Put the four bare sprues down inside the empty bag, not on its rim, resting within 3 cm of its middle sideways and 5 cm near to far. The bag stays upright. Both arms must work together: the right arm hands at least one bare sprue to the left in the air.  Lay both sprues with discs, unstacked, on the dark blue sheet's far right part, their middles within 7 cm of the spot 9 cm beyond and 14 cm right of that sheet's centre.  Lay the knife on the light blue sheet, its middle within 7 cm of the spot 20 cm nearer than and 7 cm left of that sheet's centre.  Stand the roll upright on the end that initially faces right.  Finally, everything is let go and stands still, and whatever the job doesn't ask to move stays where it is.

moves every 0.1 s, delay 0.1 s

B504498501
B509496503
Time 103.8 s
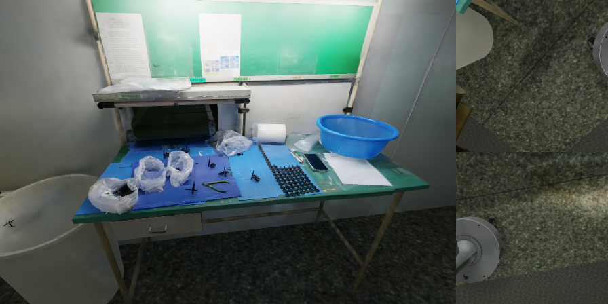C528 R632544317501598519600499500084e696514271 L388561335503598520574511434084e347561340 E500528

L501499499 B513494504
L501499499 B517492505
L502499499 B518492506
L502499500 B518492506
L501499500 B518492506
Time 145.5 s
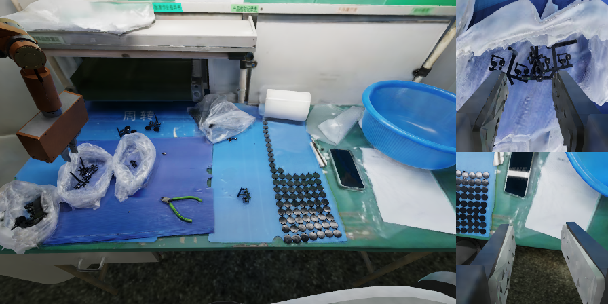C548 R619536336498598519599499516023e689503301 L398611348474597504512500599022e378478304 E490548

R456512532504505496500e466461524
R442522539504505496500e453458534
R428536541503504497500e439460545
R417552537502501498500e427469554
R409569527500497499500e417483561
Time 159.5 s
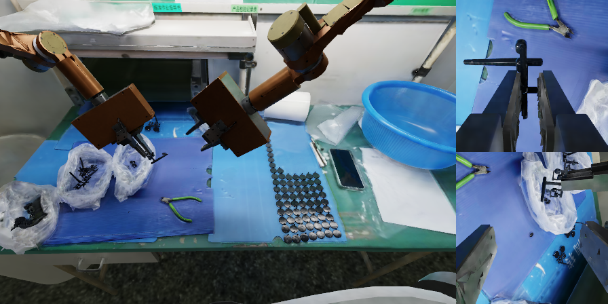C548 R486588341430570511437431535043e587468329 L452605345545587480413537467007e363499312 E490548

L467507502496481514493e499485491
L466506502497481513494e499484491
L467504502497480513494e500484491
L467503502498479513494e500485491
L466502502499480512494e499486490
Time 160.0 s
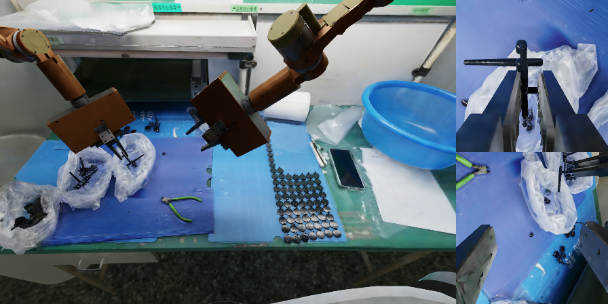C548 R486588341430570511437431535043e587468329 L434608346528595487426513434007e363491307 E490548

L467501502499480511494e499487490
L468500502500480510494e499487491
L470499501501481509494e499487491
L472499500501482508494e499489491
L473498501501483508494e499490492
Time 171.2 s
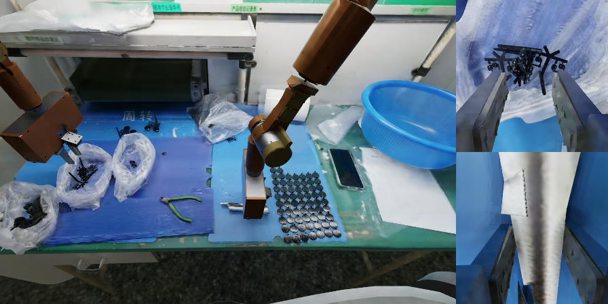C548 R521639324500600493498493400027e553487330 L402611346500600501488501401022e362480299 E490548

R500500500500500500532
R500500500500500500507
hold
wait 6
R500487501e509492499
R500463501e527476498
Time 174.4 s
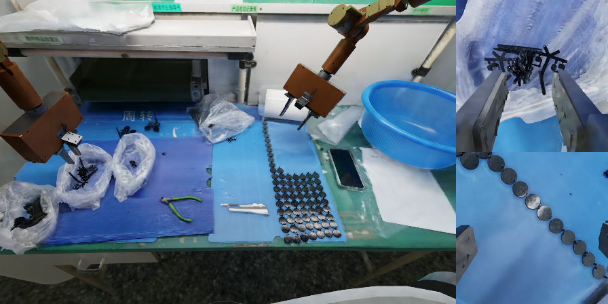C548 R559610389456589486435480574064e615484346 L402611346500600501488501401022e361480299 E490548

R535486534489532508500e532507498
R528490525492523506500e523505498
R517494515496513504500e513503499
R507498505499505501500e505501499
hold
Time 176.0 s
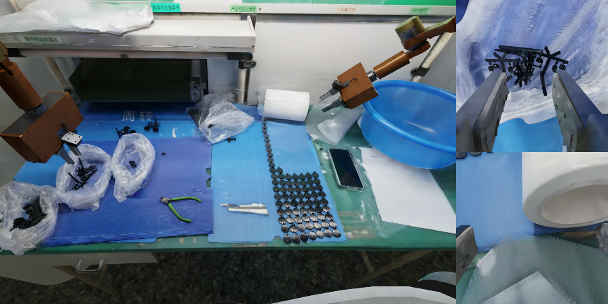C548 R593613416435575512518499598064e640499348 L402611346500600501488501401022e361480299 E490548

hold
L505501502500500498500e500502502
L517504506501498494500e499506504
L533507512502496489500e498511508
L547508519504493484500e498516512
L556508526505490480500e497521514
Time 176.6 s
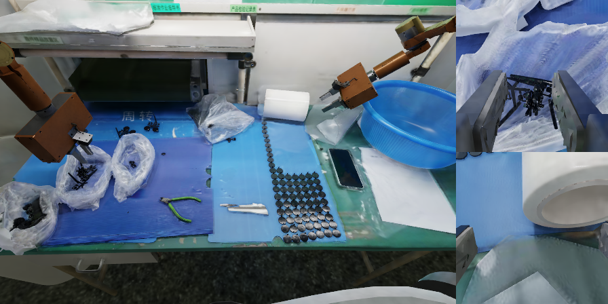C548 R593613416435575512518499598064e640498348 L411613349512599503493504400022e361484301 E490548

L559506534506487478500e496525516
L557503541507483477500e494529516
L551500548508479477500e493532516
L540498553507476478500e493534515
L525499555506474480500e493535514
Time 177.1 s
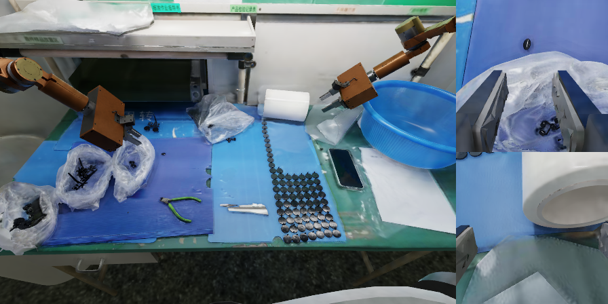C548 R593613416435575512518499598064e640498348 L441614371546585526527514405022e358498309 E490548

L509503555505472483500e492536512
L495508551503471486500e493535510
L483512545501472489500e493533508
L475516537500474493500e493531506
L471521527497475494500e493528504
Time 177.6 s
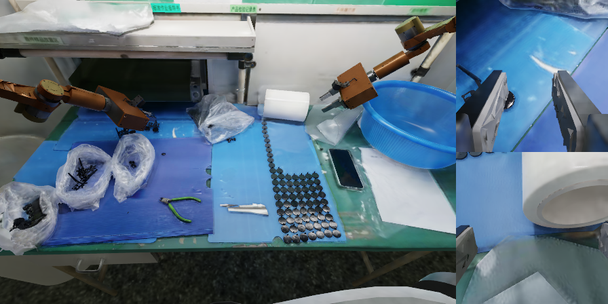C548 R593613416435575512518499598064e640498348 L440616399545569557573508432022e354515314 E490548

L472520518497480496500e494522503
L478516511498486498500e496516501
L486510505498492499500e498509501
L495505501499497500500e499504500
hold
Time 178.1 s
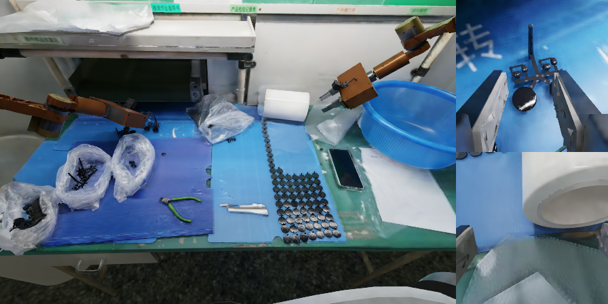C548 R593613416435575512518499598064e640498348 L430623406532569565589501454022e352524315 E490548

hold
hold
hold
L503505508e507504505
L512517526e525514515
L520526538e538522521
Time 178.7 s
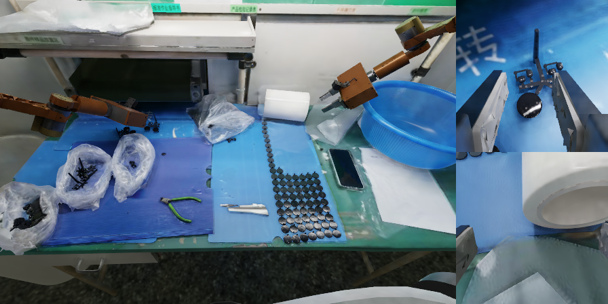C548 R593613416435575512518499598064e640498348 L430625410531569565589502455022e354526317 E490548

L521522529e533520517
L511511511e515510507
L503502502
hold
hold
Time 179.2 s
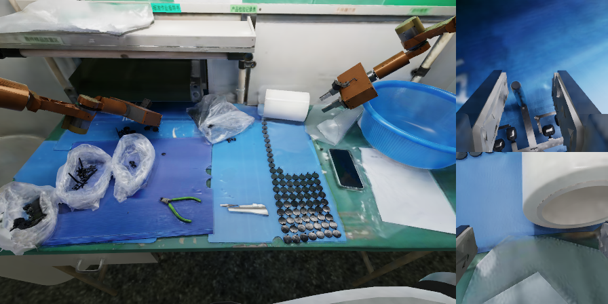C548 R593613416435575512518499598064e640498348 L437632418532569565589501454022e365532323 E490548

hold
hold
L500500500500500500478
L500500500500500500478
hold
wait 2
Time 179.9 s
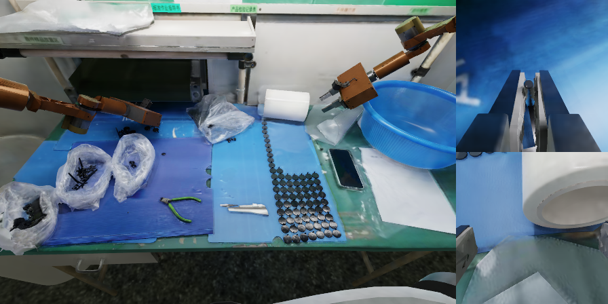C548 R593613416435575512518499598064e640498348 L437632418532569565589502454004e365530322 E490548

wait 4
L498483496e497484497
L494454489e493455489
L493446488e492448486
L496468495e496472491
L499491499
hold
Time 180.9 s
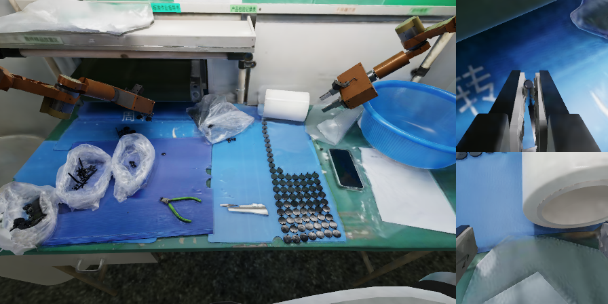C548 R593613416435575512518499598064e640498348 L435616415532569565589502454004e364517319 E490548

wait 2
L531506484500506500497e508504504
L595516445499520501497e528513513
L638520408500530500497e543519518
L587513438500519499497e528513511
L549506460500512500497e518509506
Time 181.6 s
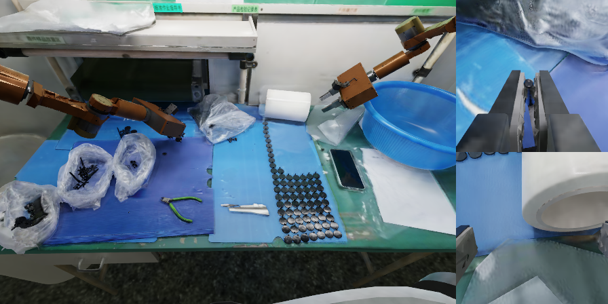C548 R593613416435575512518499598064e640498348 L471622391548569554573501432004e373521323 E490548

L525501479500506500497e509504503
L511501490
hold
hold
hold
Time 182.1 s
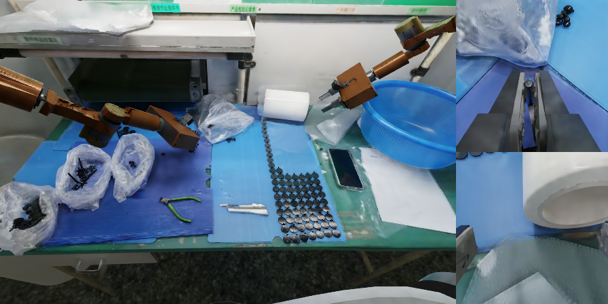C548 R593613416435575512518499598064e640498348 L481622383553569549567502426004e377524325 E490548

hold
L500507500e499509501
L500522500e498524503
L500526499e498527504
L500515499e499514502
L500504499
hold
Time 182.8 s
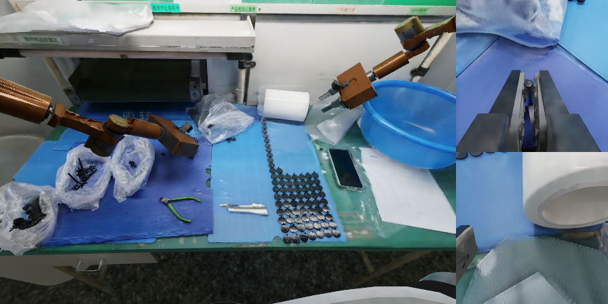C548 R593613416435575512518499598064e640498348 L479631384552569550569501427004e376531326 E490548

hold
hold
L500500500500500500519
L500500500500500500519
L500500500500500500510
hold
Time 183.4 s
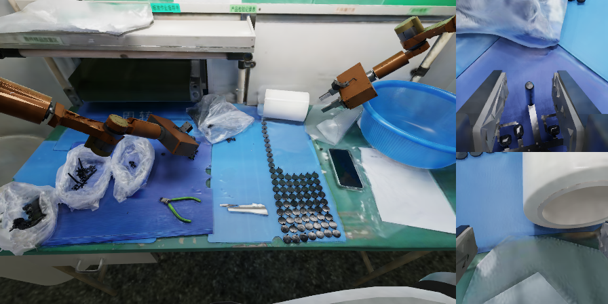C548 R593613416435575512518499598064e640498348 L479631384552569550569501427022e375530325 E490548

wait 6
L496486497e495487497
L488462489e487463490
L487456488e486458488
L492475495e492477493
L498494500
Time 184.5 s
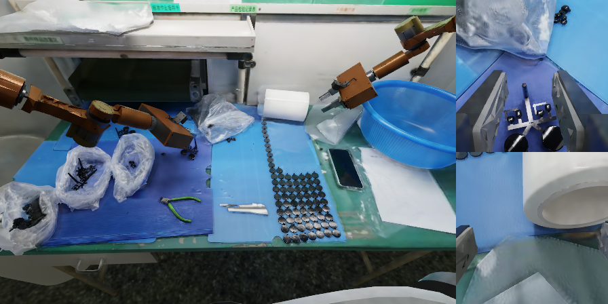C548 R593613416435575512518499598064e640498348 L477618380553569550568501427022e372520323 E490548

hold
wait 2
L497499502e497500499
L491496509501501499500e493497497
L481494518501502498500e489493495
L468494524500502499500e484490492
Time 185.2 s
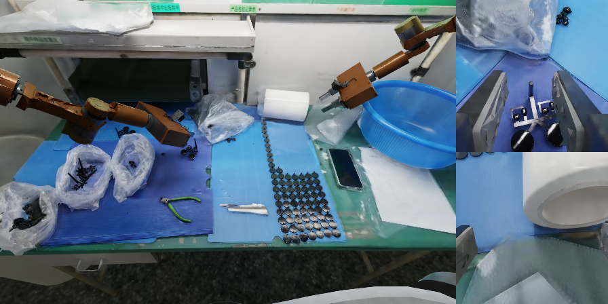C548 R593613416435575512518499598064e640498348 L474617382554568549567500426022e370518321 E490548

L456494526498503501500e481487490
L443498524496503504500e479486488
L429503520494502507500e477486486
L419507514492501510500e476487485
L411510507491499512500e477489485
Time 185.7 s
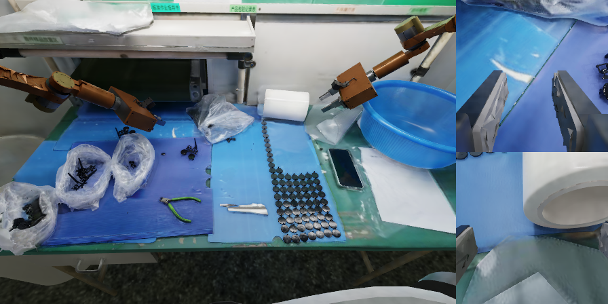C548 R592613416435575512518499598064e640498348 L446617393551576541564498423022e360512316 E490548

L411510501490497512500e479490486
L418508497490496512500e483492488
L434506495492496510500e487494490
L460503496495498506500e492497494
L485501499e497499498
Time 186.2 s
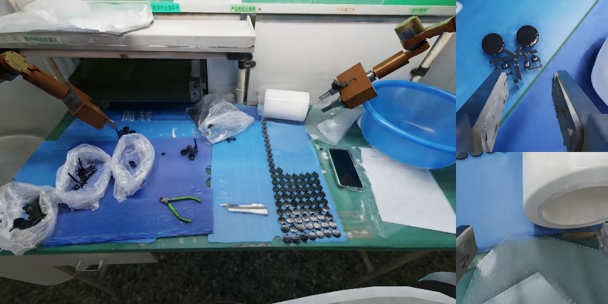C548 R592613416435575512518499598064e640498348 L406622393533590529568499426022e351508310 E490548

L497500500
hold
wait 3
L504511504e503508505
L512532510e511523515
L514538508e513527517
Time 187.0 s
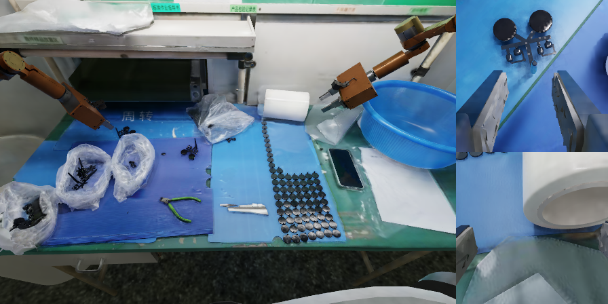C548 R592613416435575512518499598064e640498348 L405625394532590529568499427022e351509311 E490548

L508522502e507515509
L502506500
hold
hold
hold
L500500500500500500478
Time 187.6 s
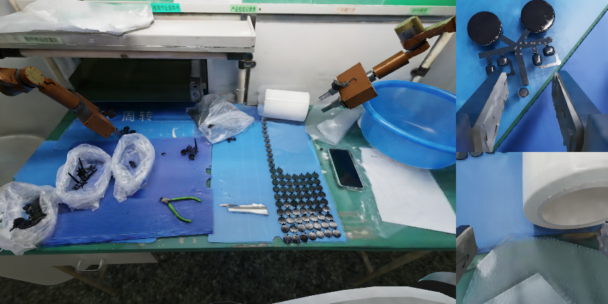C548 R592613416435575512518499598064e640498348 L408633395532591528568499427022e354515315 E490548

L500499500500500500478
hold
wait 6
L498484499e497489494
L494454495e492468484
L493447495e492464481
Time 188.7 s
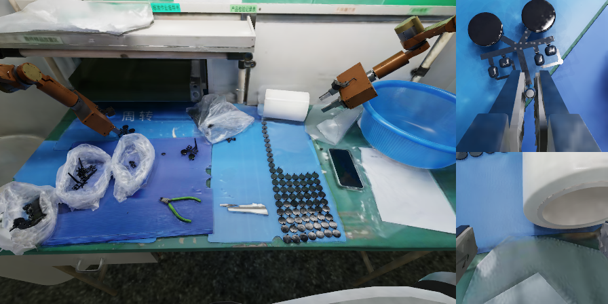C548 R593613416435575512518499598064e640498348 L408628395532591528568499426004e354513314 E490548

L496470499e495480489
L499493500
hold
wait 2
L505499500501500499497e500499500
L519496499501500497497e505497501
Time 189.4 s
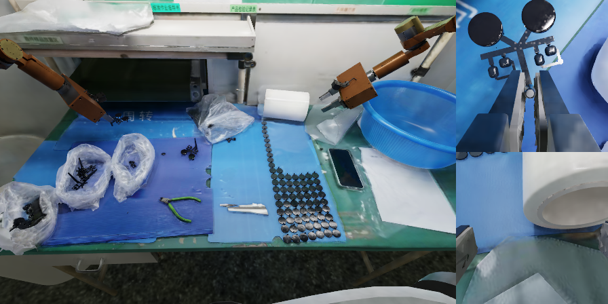C548 R592613416435575512518499598064e640498348 L407617394532590529568499426004e353505310 E490548

L536492499502500494497e511494504
L552488498503500492497e517492505
L564486495503499491497e523489507
L570486491503499491497e528488507
L571487487502498491497e532487507
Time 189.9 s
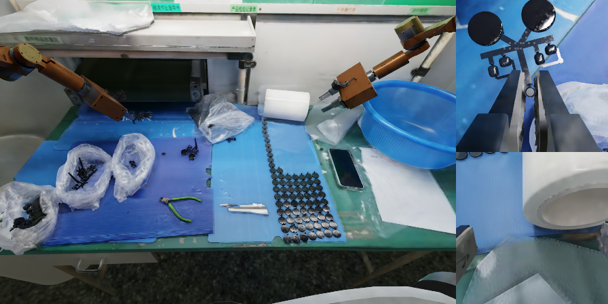C548 R592613416435575512518499598064e640498348 L430612393543584533569493428004e360501312 E490548

L567490482501495492497e535486506
L560495478499493494497e537485505
L551501474498493497497e539486504
L540508470498492500497e539486502
L528513467497491503497e539487501
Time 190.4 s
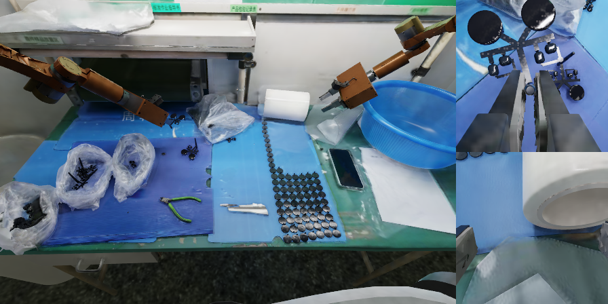C548 R593613416435575512518499598064e640498348 L461610382548579538575486436004e378494314 E490548

L516518465496490506497e539488499
L506520465496491509497e537489498
L497520465496492510497e532491497
L491519467496492509497e527493497
L489516472497494509497e523494497
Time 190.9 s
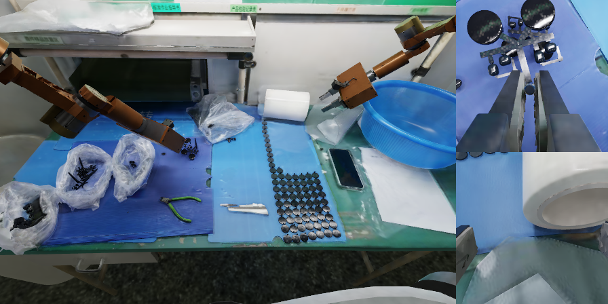C548 R593613416435575512518499598064e640498348 L466619364530587539586493450004e396489314 E490548

L490511479498496507497e517496497
L493506487499498504497e510497498
L497502495e504499499
hold
hold
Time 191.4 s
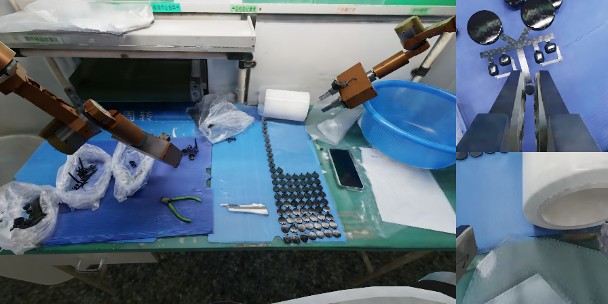C548 R593613416435575512518499598064e640498348 L462623356521590538589499454004e402488313 E490548

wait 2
L500508500e500507505
L500523500e495523514
L500526500e492528517
L499515499e495516509
L500503499
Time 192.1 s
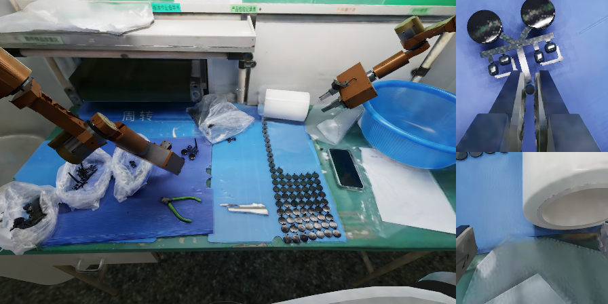C548 R593613416435575512518499598064e640498348 L462631356520590538589499455004e401494317 E490548

hold
hold
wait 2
L500500500500500500540
L500500501500500500540
L500500500500500500533
